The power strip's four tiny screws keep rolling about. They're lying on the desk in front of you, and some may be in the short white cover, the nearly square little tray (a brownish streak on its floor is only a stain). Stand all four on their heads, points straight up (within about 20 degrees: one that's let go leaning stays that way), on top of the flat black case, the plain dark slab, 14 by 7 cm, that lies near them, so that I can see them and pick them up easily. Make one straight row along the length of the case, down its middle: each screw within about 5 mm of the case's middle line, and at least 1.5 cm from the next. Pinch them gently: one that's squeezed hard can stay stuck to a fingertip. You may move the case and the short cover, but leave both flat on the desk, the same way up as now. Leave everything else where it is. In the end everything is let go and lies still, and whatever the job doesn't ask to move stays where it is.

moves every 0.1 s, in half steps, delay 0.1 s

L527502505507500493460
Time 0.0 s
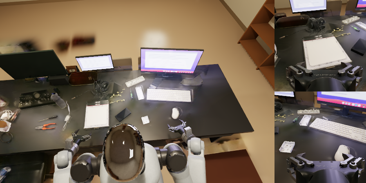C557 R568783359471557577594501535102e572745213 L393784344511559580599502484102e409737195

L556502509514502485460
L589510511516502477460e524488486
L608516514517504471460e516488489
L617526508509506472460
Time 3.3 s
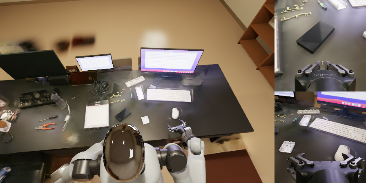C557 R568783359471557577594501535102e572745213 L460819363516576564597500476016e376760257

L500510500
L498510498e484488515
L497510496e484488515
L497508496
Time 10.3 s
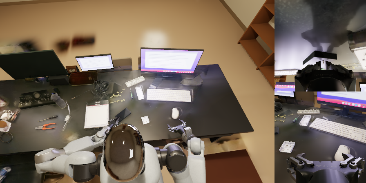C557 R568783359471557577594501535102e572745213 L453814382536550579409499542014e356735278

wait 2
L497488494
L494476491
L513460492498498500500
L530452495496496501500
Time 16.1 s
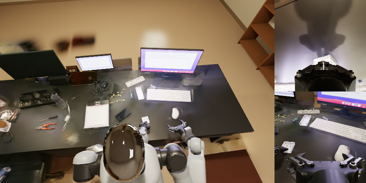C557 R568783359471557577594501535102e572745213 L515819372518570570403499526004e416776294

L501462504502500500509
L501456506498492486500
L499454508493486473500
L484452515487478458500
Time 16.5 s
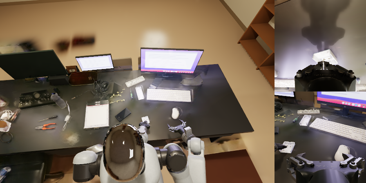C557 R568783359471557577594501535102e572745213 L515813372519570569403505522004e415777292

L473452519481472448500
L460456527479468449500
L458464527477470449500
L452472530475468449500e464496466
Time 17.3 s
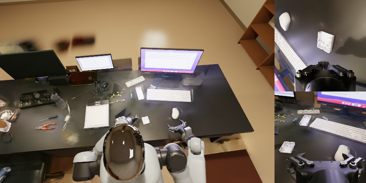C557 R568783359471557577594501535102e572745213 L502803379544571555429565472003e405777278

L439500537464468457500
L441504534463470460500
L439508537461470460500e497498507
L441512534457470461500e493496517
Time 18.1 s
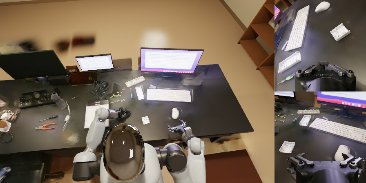C557 R568783359471557577594501535102e572745213 L479805390568564535498550413002e406777279

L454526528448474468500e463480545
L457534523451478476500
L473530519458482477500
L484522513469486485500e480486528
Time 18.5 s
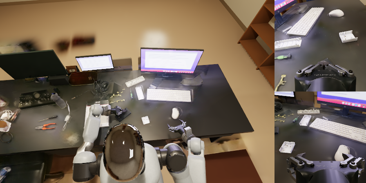C557 R568783359471557577594501535102e572745213 L472810394577559525520514403002e402774286

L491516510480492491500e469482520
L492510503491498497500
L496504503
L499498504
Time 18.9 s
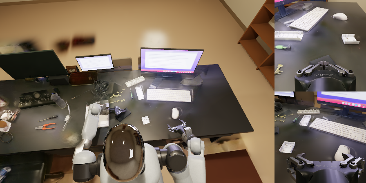C557 R568783359471557577594501535102e573745213 L470813395579557521526501403002e400772289

L501498504
L501498504
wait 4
R475502508503486508460 L496488499500500500490
R450504517507472515460 L491474497
R432514528509454519460 L482452491
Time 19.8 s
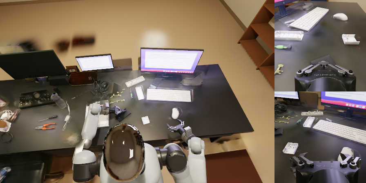C557 R564783360463554576591504541082e576746216 L470812395579557521526500403000e398772289

R417520534512442520460e608514589 L477436486e444474491
R419532536508438511460e619512618 L453422463e416462470
R421538534504434501461 L431420443
R423538535505436493476 L419426429
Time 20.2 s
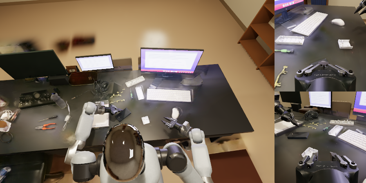C557 R546787367429544555564509576027e595748235 L462798390579557522526500404000e387766285

R427542537504438487489 L414434423e410442424
R430544530501444480500 L417448427e408428422
R438544531500450474500 L420460433
R437544525499454470500 L447478450
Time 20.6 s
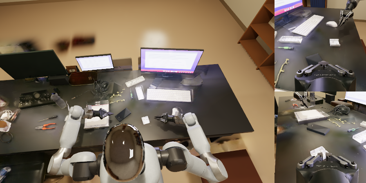C557 R530795373417552522527502596009e609750267 L444786376579557522527500404000e371756272

R442550526499460468500 L466490469e459450464
R449552521497466468500 L487496484e460452482
R452554516497472470500 L495502493
R465544510498482478500e485494578 L505502493
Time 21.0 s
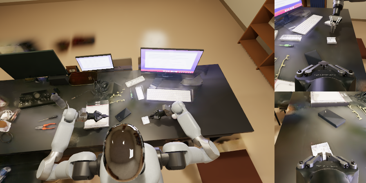C557 R519807376429571499499501600009e607752292 L438783371579557522527501404000e363747265

R474536504497488484500e495486556 L501500496e483476497
R496522503498494490500 Le484476499
R500506502 L499502496
hold
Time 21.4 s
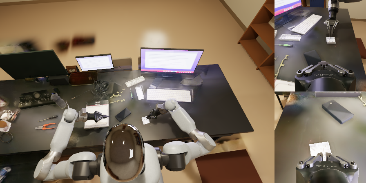C557 R515813377437577493492503600009e605751303 L438784370579557522526500404000e361745265

hold
hold
hold
hold
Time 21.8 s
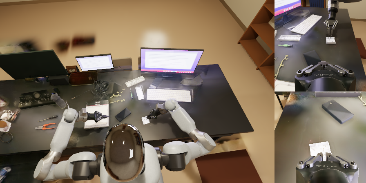C557 R515813377437577493492503600009e605751303 L438783370579557522526501403000e361745265

hold
hold
R492506499500488500500
R484512499500476498500
R478512502500476498500
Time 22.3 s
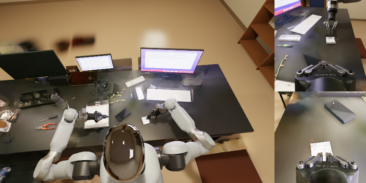C557 R514814377438577489486503599009e604751305 L438783370579557522526501403000e361744265

R480510501500478500500e490482548
R486510500500482498500e499474545
R496510503501486496500
R496506503502490498500
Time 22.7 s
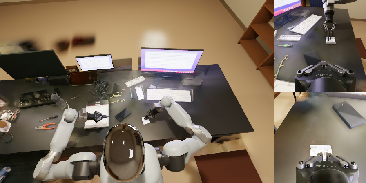C557 R510816377441578480471503596009e601749314 L438783370579557522526501403000e361744265

R492504501500492500500
R494502501e503482520
Re509480515
R506502501
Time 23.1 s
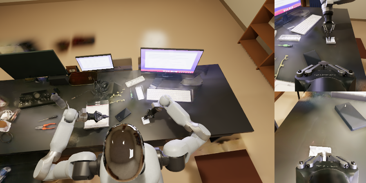C557 R509817376441578477467503594009e601748317 L438783370579557522526501403000e361744265

hold
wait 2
R500498500
R502498498
R501498496
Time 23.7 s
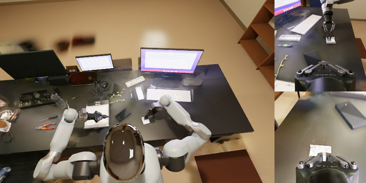C557 R510817377442578477467503594009e602746318 L438783370579557522526501403000e361744265

R499500496e514476510
R499502496e514474512
R506504497
R500504498
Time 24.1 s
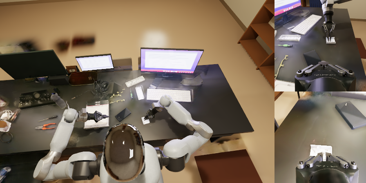C557 R510817376442578477467503594009e603743319 L438783370579557522526501403000e361744265

R498504498
Re503488508
Re505488507
R504502499
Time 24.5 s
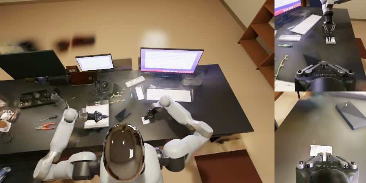C557 R509817376442578477467503594009e604743319 L438783370579557522526501403000e361744265

hold
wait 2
R502500500500514500500
R502498502500530500500
R503498495500538500500
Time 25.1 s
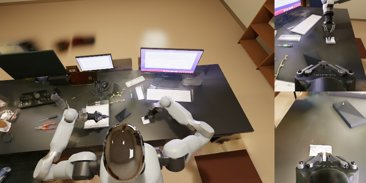C557 R510817377440578482474503597009e606742317 L438783370579557522526501403000e361744265

R501498492500542500500
R498502488500524500500
R496504489
R497504496
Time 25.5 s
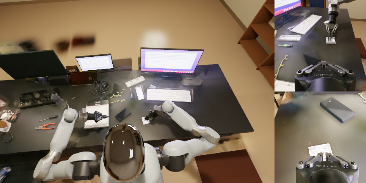C557 R510817377438578496496502600009e611741309 L438783370579557522526501403000e361744265

R497502496
R497502496
R497502496
R499502496
R499502496
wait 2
R498500498
R498496498
R498496498
R496496499
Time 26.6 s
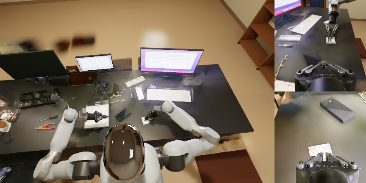C557 R510817376438578496496503600008e611741309 L438783370579557522526501403000e361744265

R498500500
R498502500
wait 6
R500496500
R500492500
R498492500
R498492500
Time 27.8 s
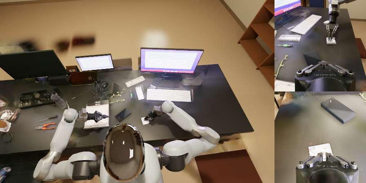C557 R510817376438578496496503600008e611741309 L438783370579557522526501403000e361744265

R498494498
R496494499
R498494500
R498494502
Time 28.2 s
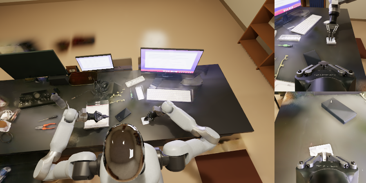C557 R509817375438578495496503600008e611741309 L438783370579557522526501403000e361744265

R498494502
R498494502
R498494502
R500496502
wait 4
R500500500
R498502500
R498506498
R498508498
R500506498
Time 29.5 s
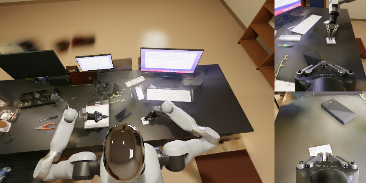C557 R509817376438578496496502600008e611741309 L438783370579557522526501403000e361744265

R500506498
R500506498
R500504498
R500504498
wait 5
R498502498
hold
hold
hold
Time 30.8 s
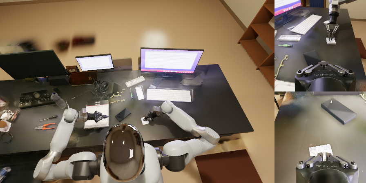C557 R509817375438578496496502600008e611741309 L438783370579557522526501403000e361744265

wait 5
R500500500498500500495
R500500500498500500495
R502500500500500500495
hold
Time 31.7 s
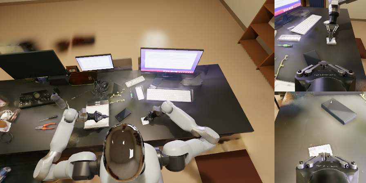C557 R508817375438578495496503600003e610741309 L438783370579557522526501403000e361744265

hold
hold
R502500500500500500509
hold
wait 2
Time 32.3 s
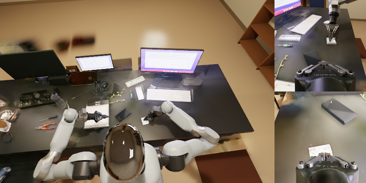C557 R509817375438578495496503600003e611741309 L438783370579557522526501403000e361744265

R500496500
R500492500
R500488502
R496484503
R495486505
R495488505
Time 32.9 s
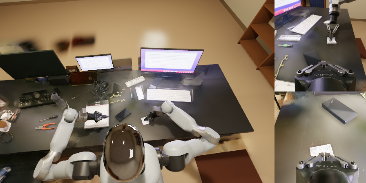C557 R509817375438578495496504600003e611741308 L438783370579557522526501403000e361744265

R497490505
R497492505
R497492505
R497492505
R497494505
R498496502
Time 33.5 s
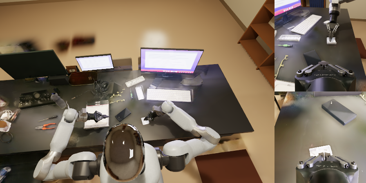C557 R509816375438578495496503600003e611740309 L438783370579557522526501403000e361744265

hold
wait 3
R500486500
R500472500
R496462503510490490500
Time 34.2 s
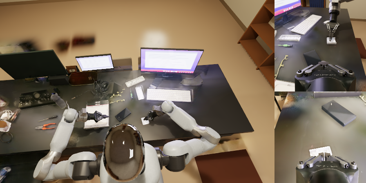C557 R509814375438578495496503600003e611740309 L438783370579557522526501403000e361744265

R492460503521480480500
R470454505534468474500
R456456505543460468500
R436462503546454470500
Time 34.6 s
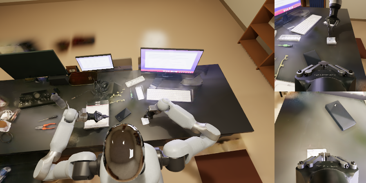C557 R507806377453588502480487597003e610737315 L438783370579557522526501403000e361744265

R432470504544452470500
R432482504544452472500
R430486506544452474500
R429496500542450475500
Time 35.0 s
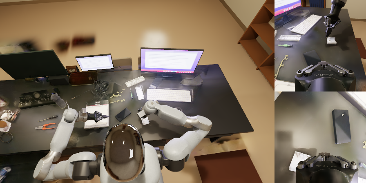C557 R495801380470593520445465576003e601735329 L438783370579557522526501403000e361744265

R427498502544450474500e440504555
R431504502545450476500e443506546
R429508500543450478500
R436514503545450478500
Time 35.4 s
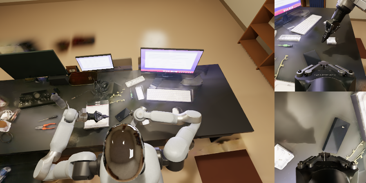C557 R481800382476587542417459537003e590735340 L438783370579557522526501403000e361744265

R436516503545450478500
R442524504545452478500
R442526506547452478500
R450532504547454478500
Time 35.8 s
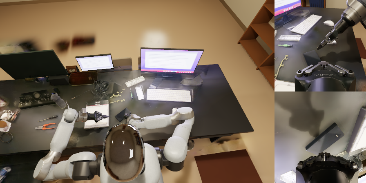C557 R467802384469572562406467491003e580735346 L438783370579557522526501403000e361744265

R452534504547454480500
R466540504544458482500
R476540504542464485500
R492534503530476487500e493512495
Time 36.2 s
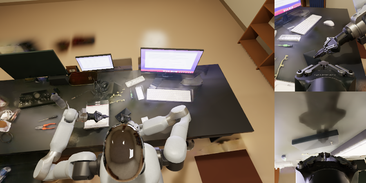C557 R458807384455553572412488453003e575735349 L438783370579557522526501403000e361744265

R498530500519484491500e499512494
R500518500508492497500
R506512499
R502504500
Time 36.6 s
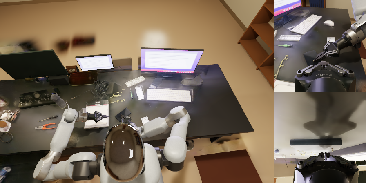C557 R457811385450546573417499444003e574736349 L438783370579557522526501403000e361744265

R502504500
R502504500
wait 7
R502506500
R504510499
R504512499
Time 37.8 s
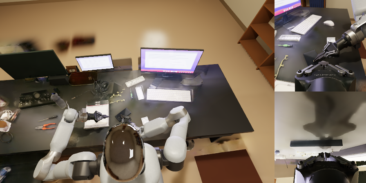C557 R457812385450547573417499444003e574737349 L438783370579557522526501403000e361744265

R504508501
R502504502
hold
hold
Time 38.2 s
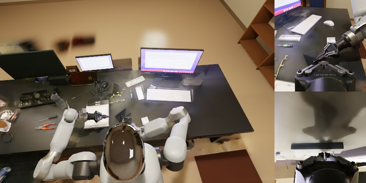C557 R458814385450546573417499444003e574737348 L438783370579557522526501403000e361744265

hold
R500500500502500500514
R500500500502500500512
R500500498500500500508
hold
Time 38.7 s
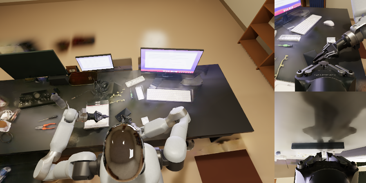C557 R458814385450546573417499444014e574737348 L438783370579557522526501403000e361744265

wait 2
R501488494500500500494
R505476491500500500494
R511464492491502495500
R516460499482504489500
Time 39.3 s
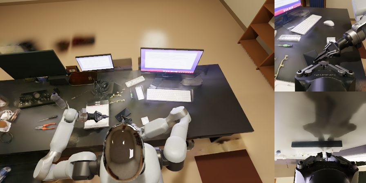C557 R458812383450546573417499444009e575737348 L438783370579557522526501403000e361744265

R536446498475506484500
R562446494468508479500
R578454493466510477500
R586460493465510475500e551448489
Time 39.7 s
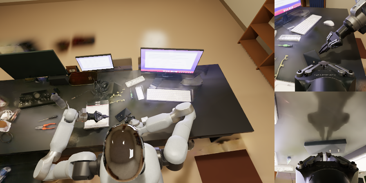C557 R470807380464571560414500449008e582725350 L438783370579557522526501403000e361744265

R596472492465512473500e550458483
R599480495465512475500
R605492494463512472500
R613500499462516468500
